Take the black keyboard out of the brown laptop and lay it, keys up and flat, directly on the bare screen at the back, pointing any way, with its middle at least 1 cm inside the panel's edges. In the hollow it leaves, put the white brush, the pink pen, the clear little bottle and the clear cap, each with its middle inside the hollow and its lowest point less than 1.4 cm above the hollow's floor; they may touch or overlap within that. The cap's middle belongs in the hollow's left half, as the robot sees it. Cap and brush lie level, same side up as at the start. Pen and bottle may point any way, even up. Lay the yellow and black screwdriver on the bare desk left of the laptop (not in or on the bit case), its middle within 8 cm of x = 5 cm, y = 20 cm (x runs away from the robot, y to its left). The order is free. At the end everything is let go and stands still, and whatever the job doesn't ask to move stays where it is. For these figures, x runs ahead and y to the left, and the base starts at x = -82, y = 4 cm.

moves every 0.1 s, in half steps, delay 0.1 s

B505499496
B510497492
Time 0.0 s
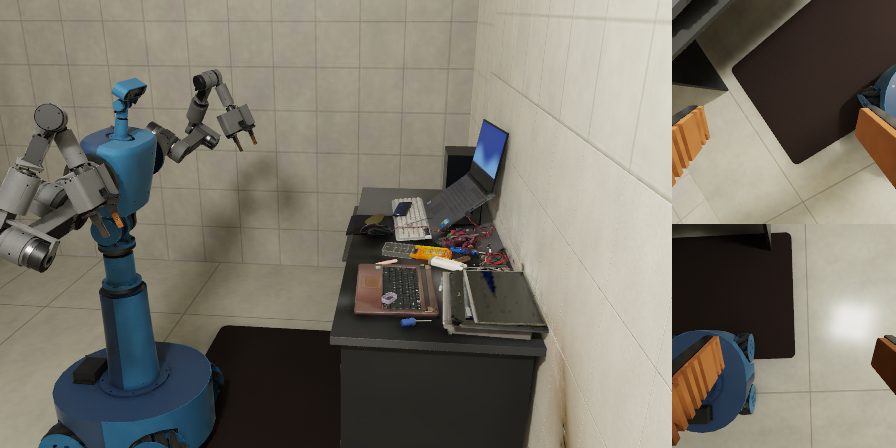C520 R364630596537593494486500401068 L415631838539592491435521427068 E500532

B514496489
B517495488
B518494486
B518494486
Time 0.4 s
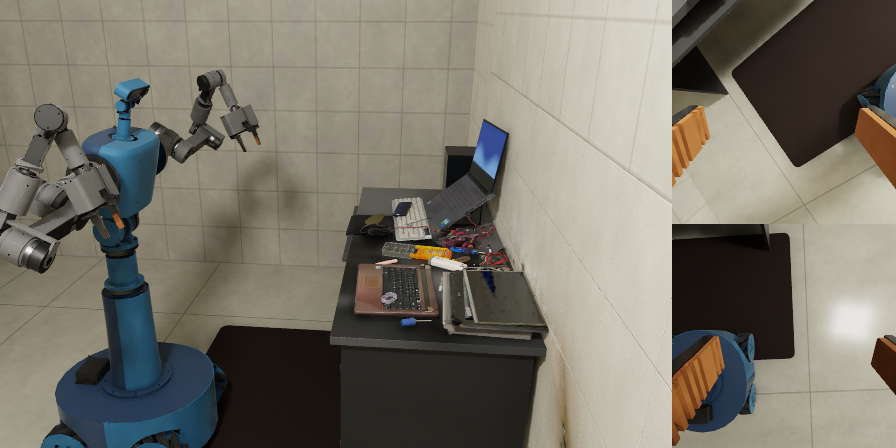C520 R365630594537593494484500401068 L421631835539592490434521428068 E500532

B518494486
B518495486
B518495486
B518495486
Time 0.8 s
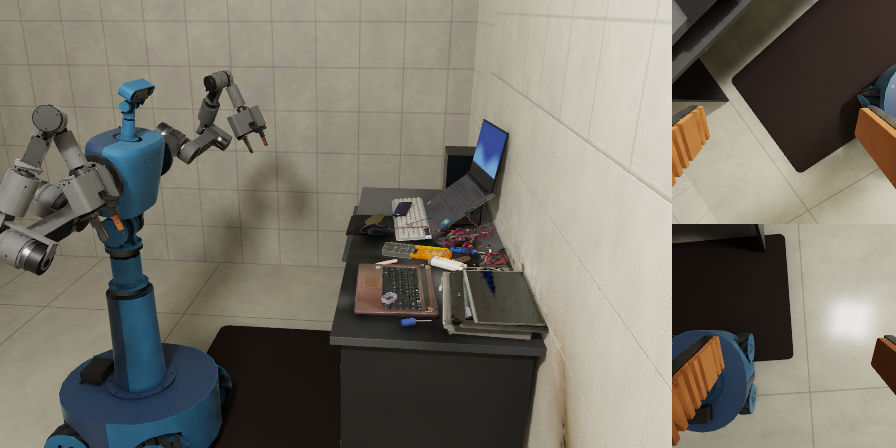C520 R365630591537593493481500402068 L429630830539592489432521430068 E500532

B518494486
B518494486
B518494486
B518494486
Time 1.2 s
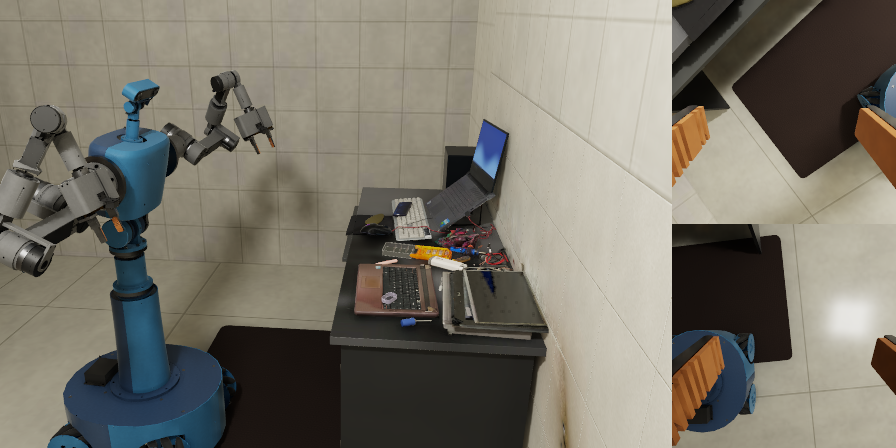C520 R366630588537593492479500402068 L435630825538592488430521432068 E500532

B518494486
B518494486
B518495487
B518495487
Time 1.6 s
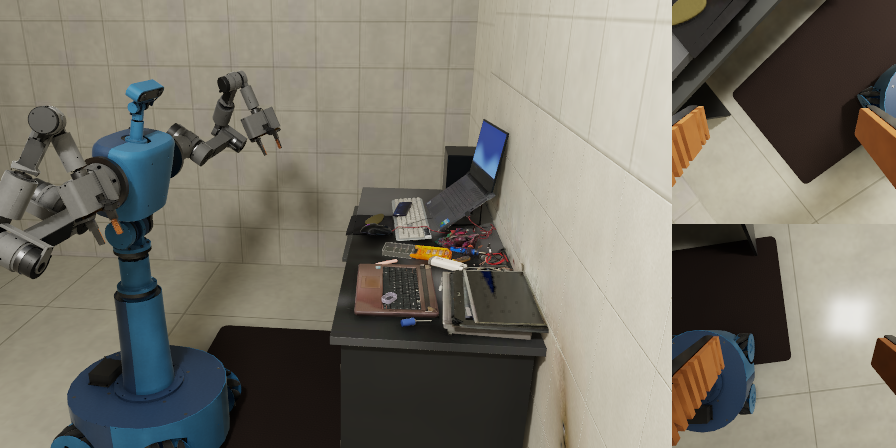C520 R366630584536593491476500403068 L443630819538592487428521434068 E500532

B518495486
B518494486
B518494486
B518494486
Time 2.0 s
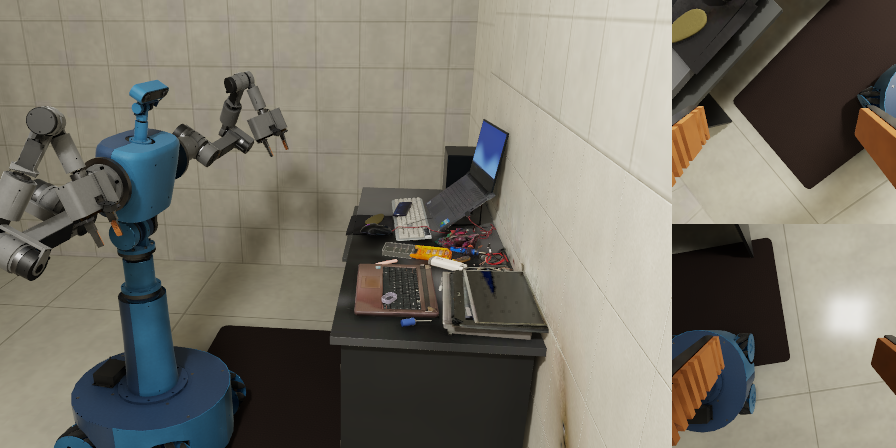C520 R367630580536593490473500404068 L450630813538592486426521436068 E500532

B518494486
B518495486
B518495486
B518495486
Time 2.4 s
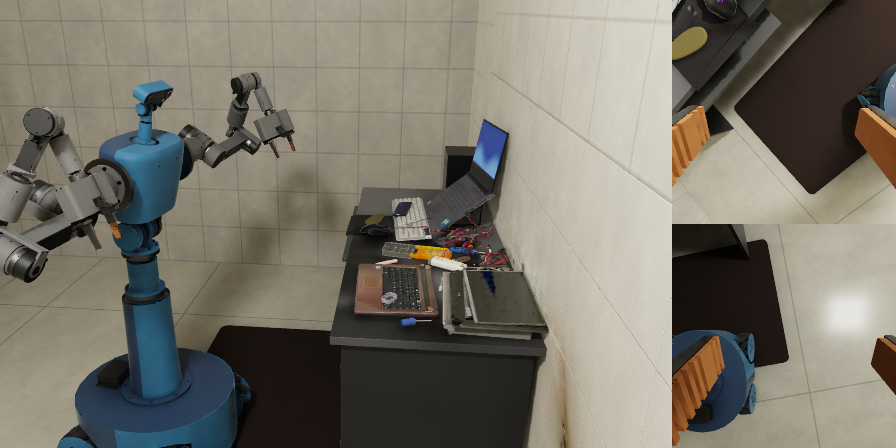C520 R367630577536593489470500404068 L457630807537592485424521438068 E500532

B518494486
B518494486
B518494487
B518494487
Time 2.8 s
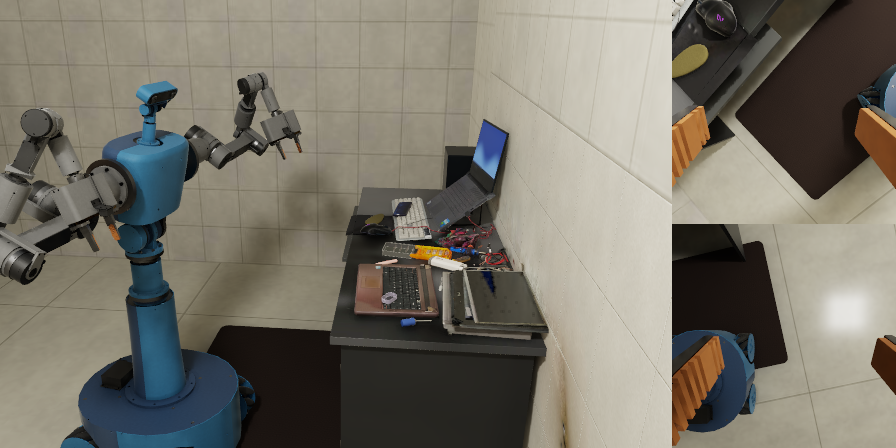C520 R367630574536593488468500405068 L463630802537592484423521440068 E500532

B518495486
B518495486
B518495486
B518494486
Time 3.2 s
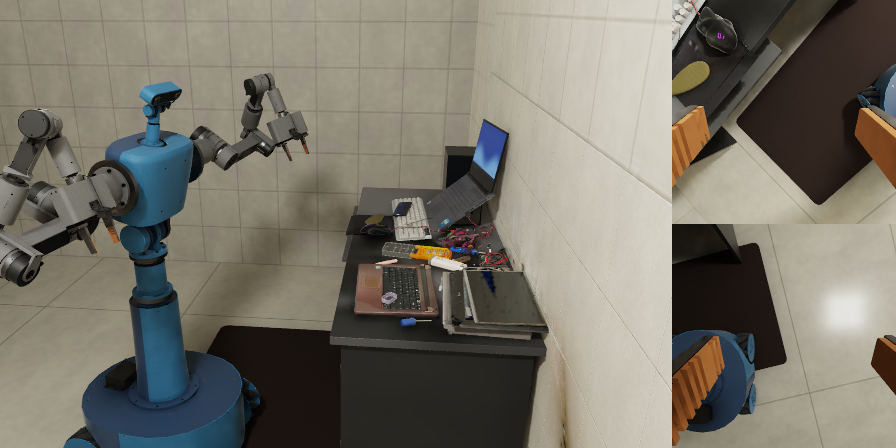C520 R368630570535593487465500406068 L470630796536592483421521442068 E500532

B518494486
B518494486
B518494486
B518495486
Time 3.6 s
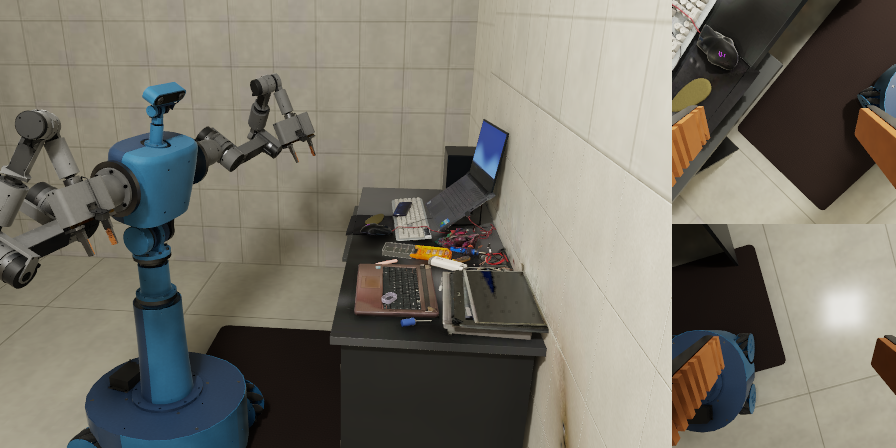C520 R368630566535593486462500407068 L477630788536592482419521445068 E500532

B518495486
B518495486
B518494486
B518494486
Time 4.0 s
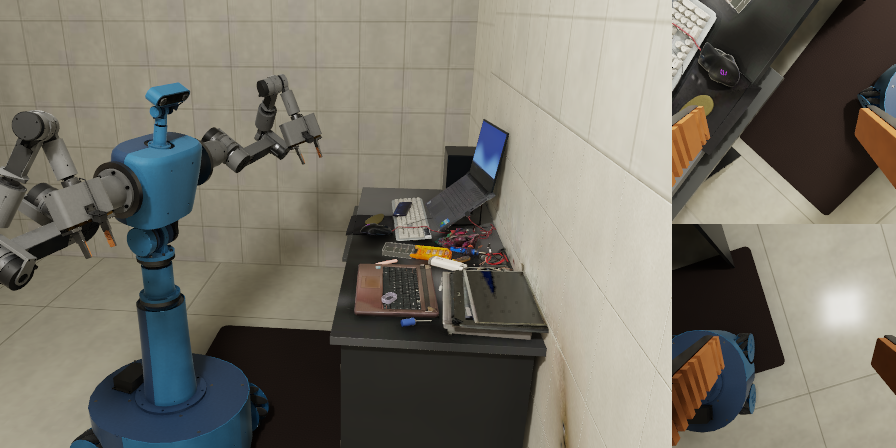C520 R368630563534593485460500408068 L483630782535592481418521447068 E500532

B518494486
B518495487
B518495487
B518495486
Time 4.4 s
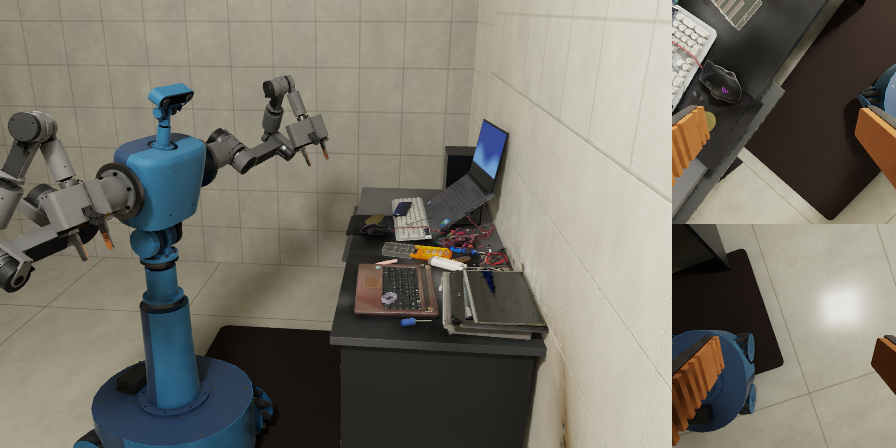C520 R368630560534593484457500410068 L489630775535592480416521449068 E500532

B518494486
B518494486
B519494486
B519495486
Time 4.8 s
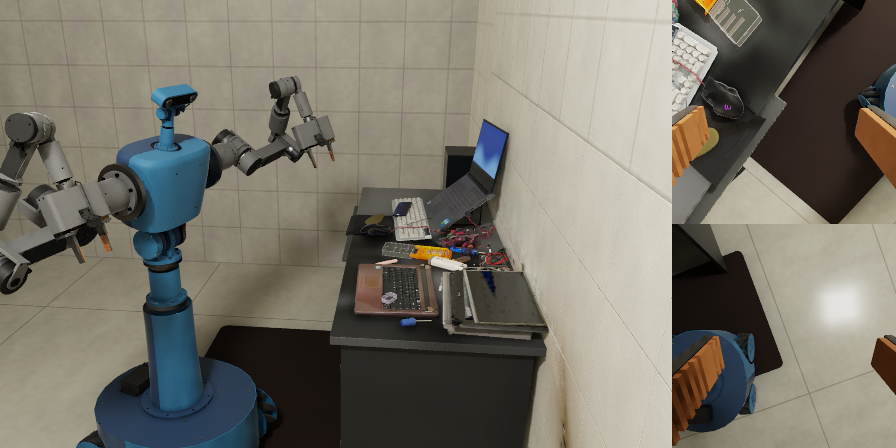C520 R367630556533593483455500411068 L494630769534592479415521451068 E500532

B519495486
B518495486
B518495486
B518494486
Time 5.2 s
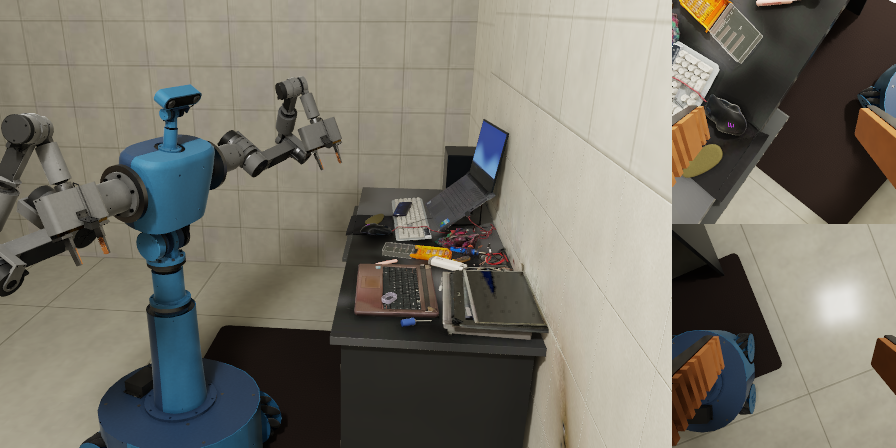C520 R367630553533593482452500412068 L500630761534592478414521454068 E500532

B518494486
B518494486
B518495486
B518495487
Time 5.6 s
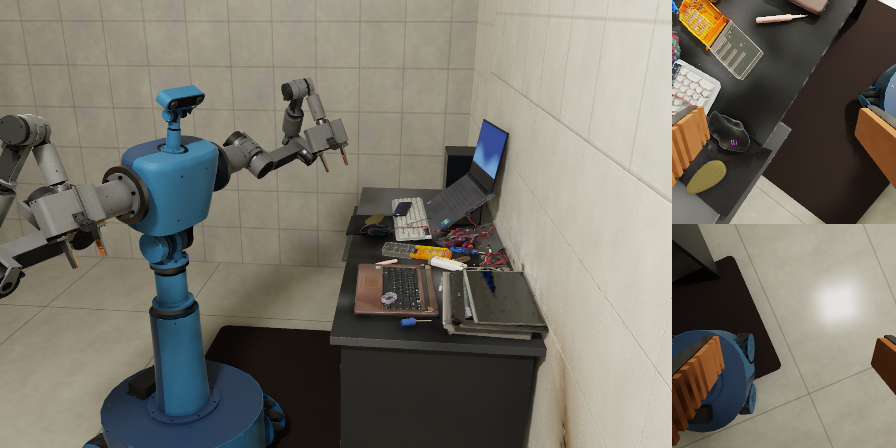C520 R367630549532593481450500414068 L506630753533592477412521457068 E500532

B518495487
B518495486
B518494486
B518494486
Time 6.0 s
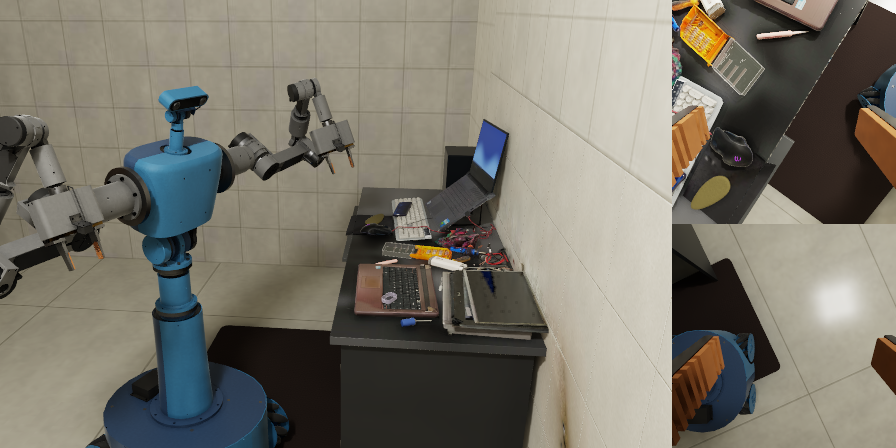C520 R366630546532593480448500415068 L510630747532592476411521459068 E500532

B518494486
B518495486
B519495486
B519495486
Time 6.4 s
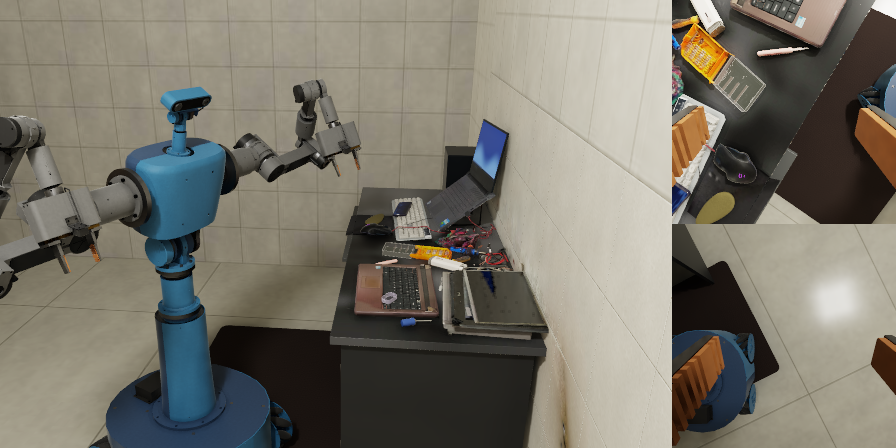C520 R366630543531593479445500416068 L515630740532592475410521461068 E500532

B519495486
B518495486
B518495486
B518495486
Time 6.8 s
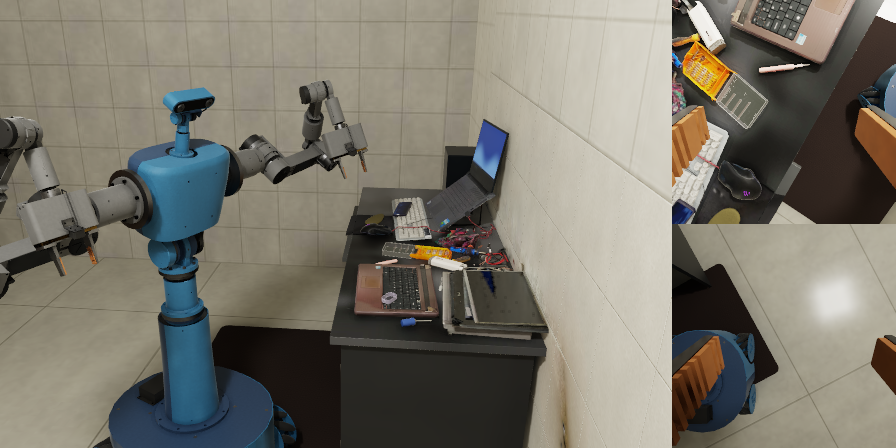C520 R365630539531593478443500418068 L521630731531592474409521464068 E500532

B518494486
B518494487
B518494487
B518495486
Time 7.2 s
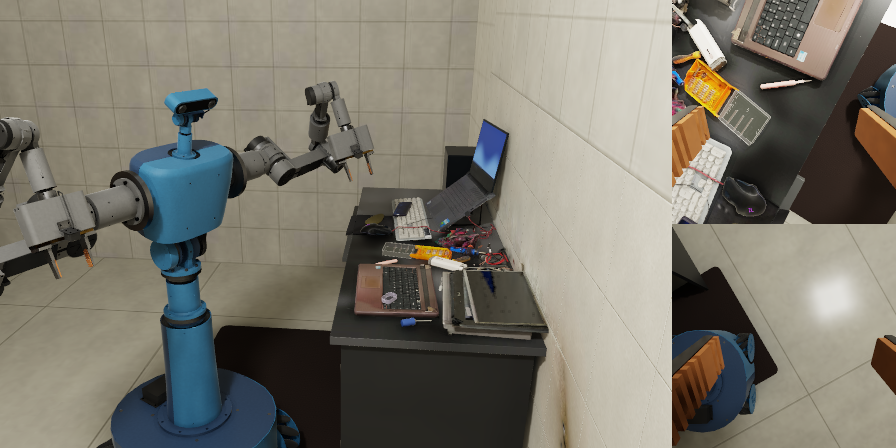C520 R364630536530593477441500419068 L524630724530592474408521466068 E500532

B518495486
B518495486
B519495486
B519495486
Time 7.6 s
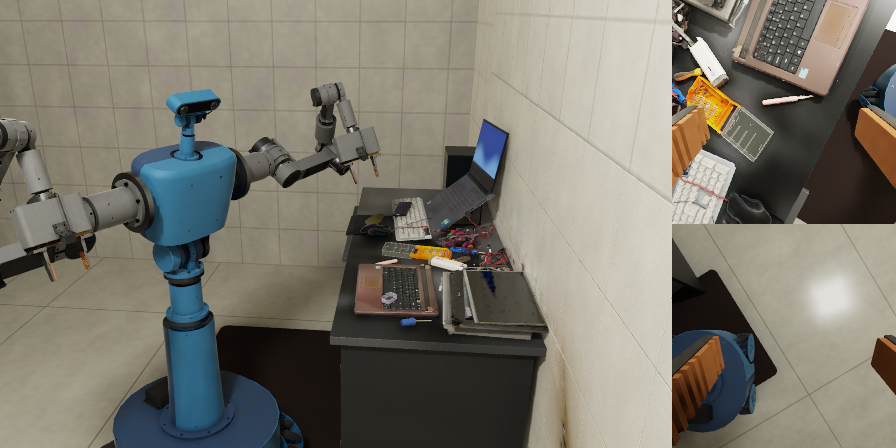C520 R363630532529593476438500421068 L529630715529592473407521469068 E500532

B519495486
B518495486
B518494486
B518494486
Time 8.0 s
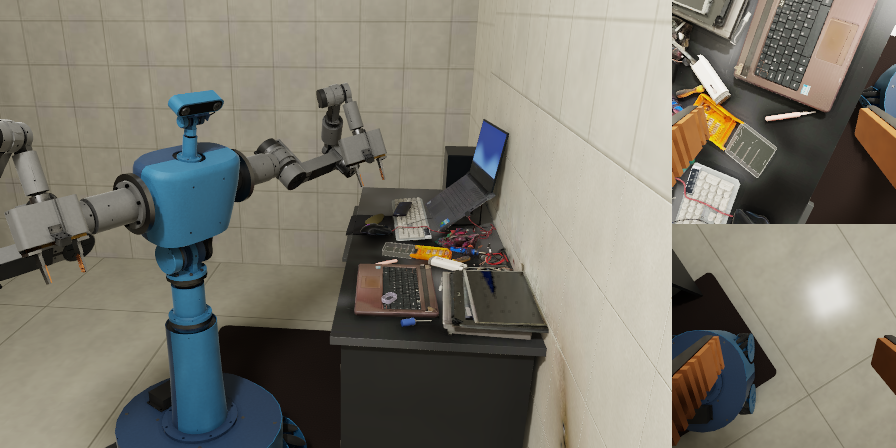C520 R362630529529593476436500423068 L533630708529592472406521472068 E500532

B518494486
B519495486
B519495486
B514497490
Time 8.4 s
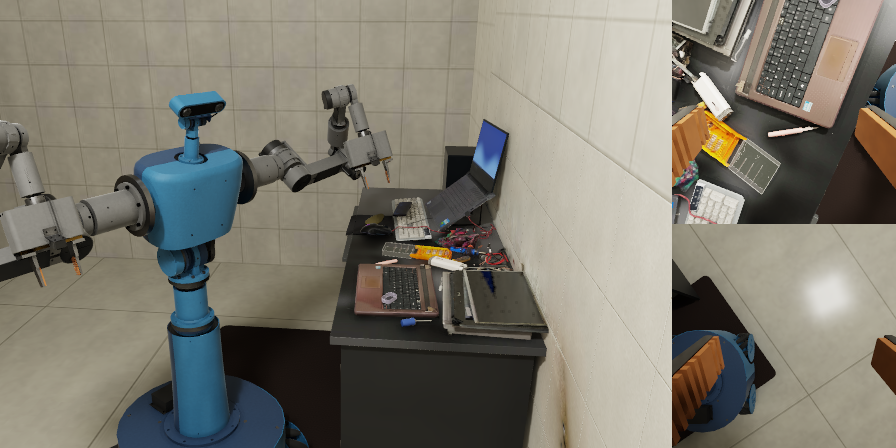C520 R361630525528593475434500425068 L537630699528592471406521475068 E500532

B509498494
hold
hold
hold
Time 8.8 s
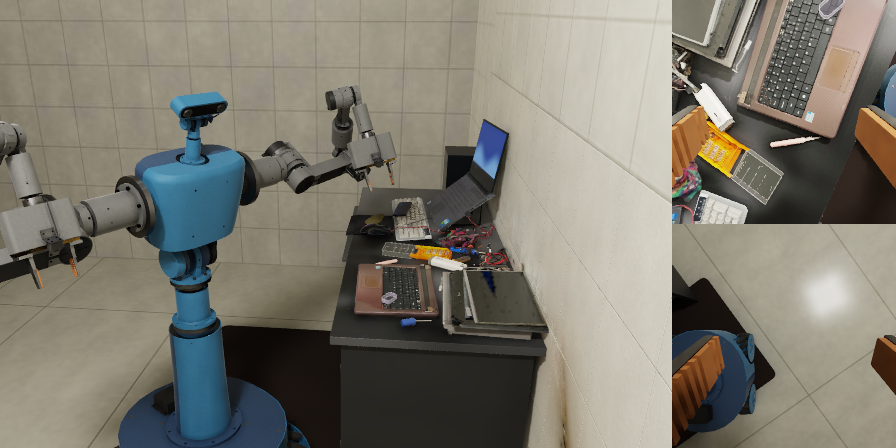C520 R361630524528593475433500426068 L539630695528592471405521476068 E502534

hold
E677597
E677597
E635554
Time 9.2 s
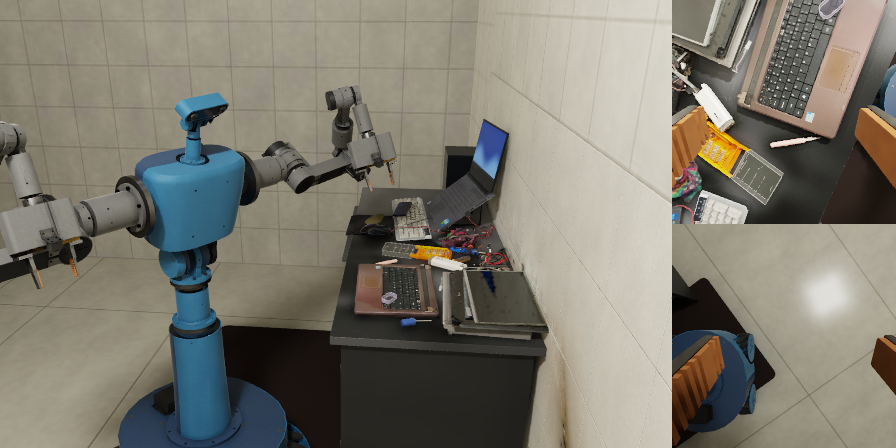C520 R361630524528593475433500426068 L539630695528592471405521476068 E512542

E565512
E516501
hold
hold
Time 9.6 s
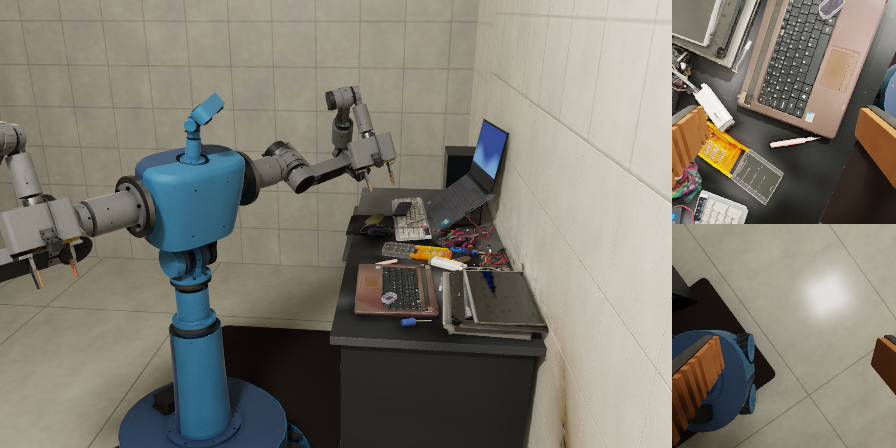C520 R361630524528593475433500426068 L539630695528592471405521476068 E535552

L504500496502502500500
L512504483506508501500
L522512465512516501500
L530522446516524502500
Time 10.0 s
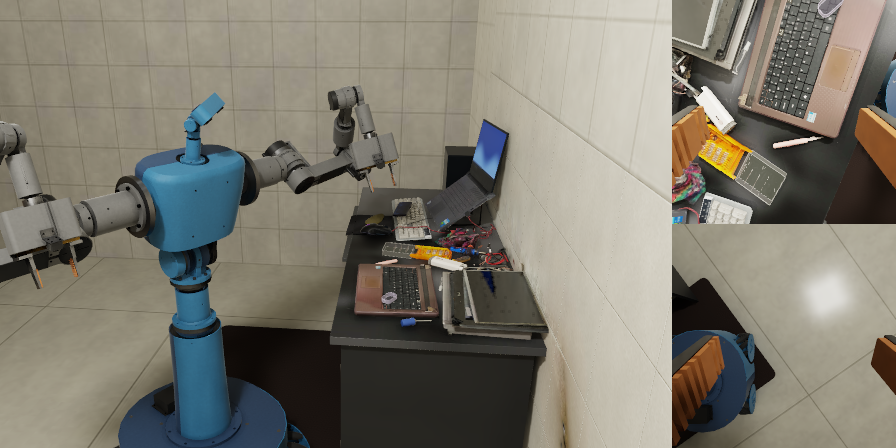C520 R361630524528593475433500426068 L541631693526593473404521481068 E535552

L534536426521530504500
L535556410525536503500
L529576396525540505500
L520598387525544507500
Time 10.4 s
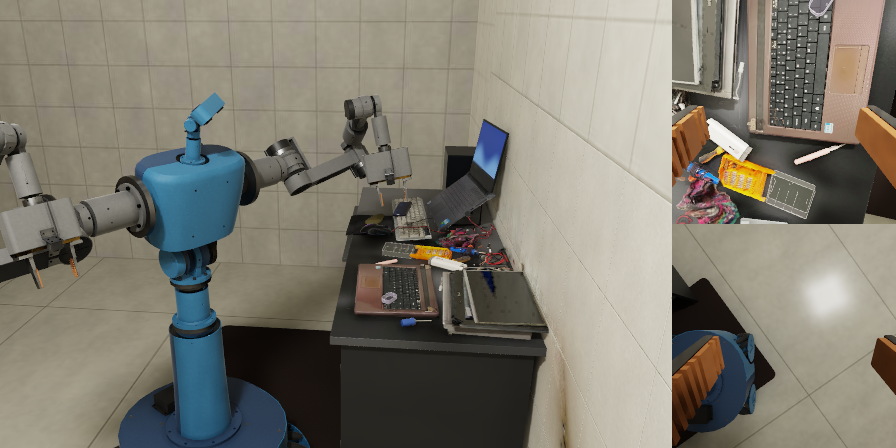C520 R361630524528593475433500426068 L548640677518597482402520508068 E536552

L508618387523546510500
L490630390521546512500
L475636400517544512500
L465630415513538511500
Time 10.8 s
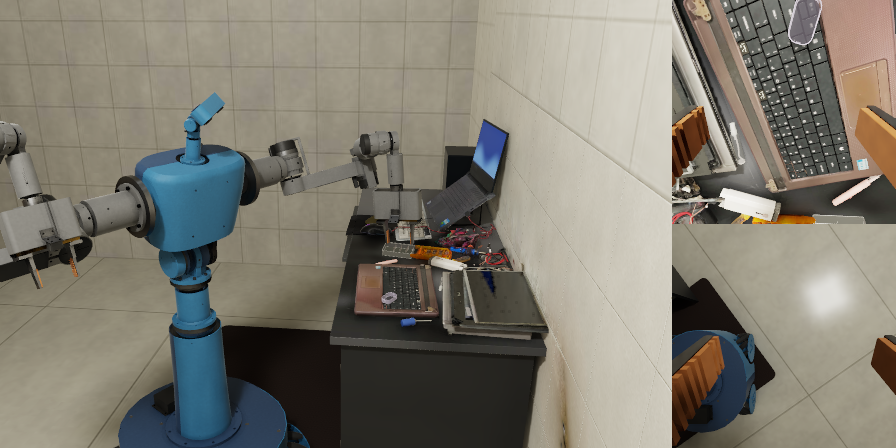C520 R361629524528593474433500426068 L548669651506600494412508546068 E536552

L463614434511532509500
L465588452509526509500
L475554473505514506500
L491520491
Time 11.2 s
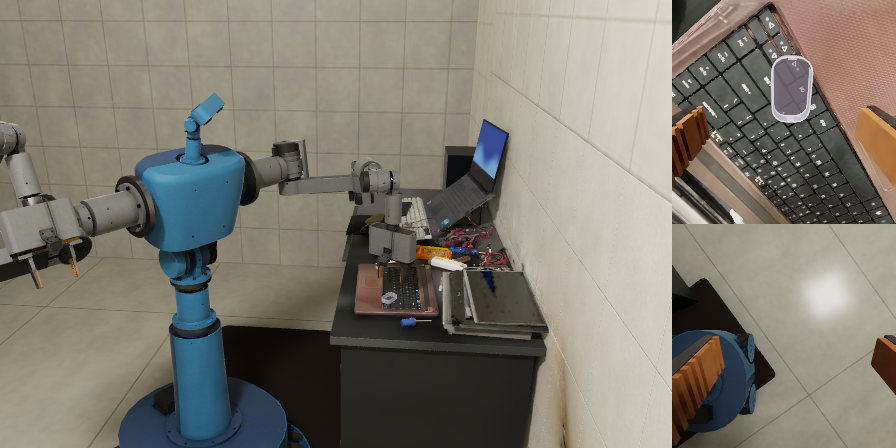C520 R360629524528593474433500426068 L541687640500600500422500562068 E536552

L500504500
hold
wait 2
L500510502500500500495
L498520504500500500495
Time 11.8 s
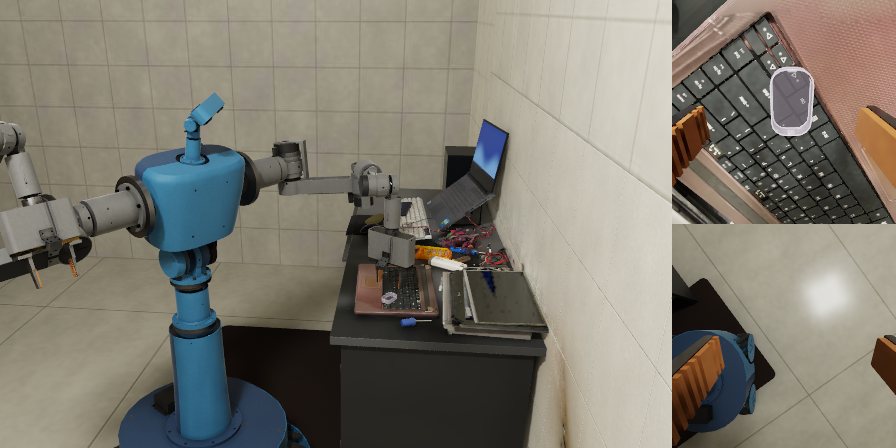C520 R360629524528593474433500426068 L542688640500600500422500562065 E536552

L499524506500500500492
L499524506500500500492
L501524506500500500492
L501524506500500500492
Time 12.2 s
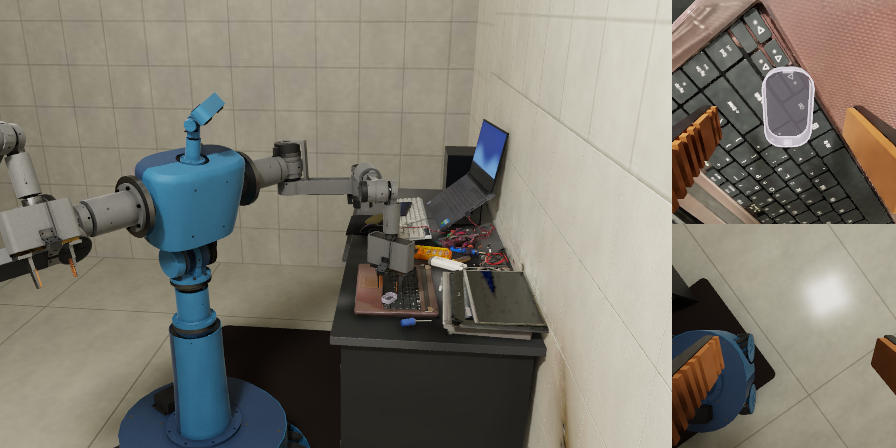C520 R360629524528593474433500426068 L541693641500600500422500562052 E536552

L498524504500500500492
L498522504500498500495
L498514504
L500512502
